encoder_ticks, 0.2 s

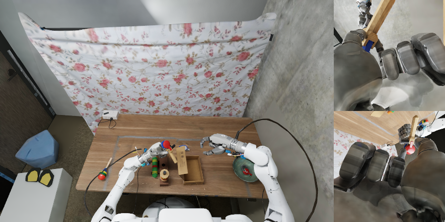R joints -52 -56 31 -139 21 -18 61, 385 -141 470, -9 57 -82, -97 -24 -6, 23, tips -57 -145 233, -53 -175 233, -29 -144 135, -8 -146 131, 11 -151 124. L joints 49 38 22 -96 -59 -8 -48, 437 46 362, -54 -76 36, 75 -63 -20, 19, tips -65 151 222, -66 180 222, -32 151 125, -12 153 123, 9 160 116. Camera -103 62 1332, 67 0 -75, 0 -100 0
1451,1416,2403,471,2288,1845,2744,23,-57,-145,233,-53,-175,233,-29,-144,135,-8,-146,131,11,-151,124,2611,2485,2303,952,1380,1957,1506,19,-65,151,222,-66,180,222,-32,151,125,-12,153,123,9,160,116

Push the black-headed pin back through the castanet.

1411,1404,2449,507,2306,1889,2750,25,-56,-145,233,-53,-175,233,-29,-144,135,-8,-146,131,11,-151,124,2613,2500,2289,965,1429,1928,1544,0,-66,151,222,-66,180,222,-32,151,125,-12,153,123,9,160,116
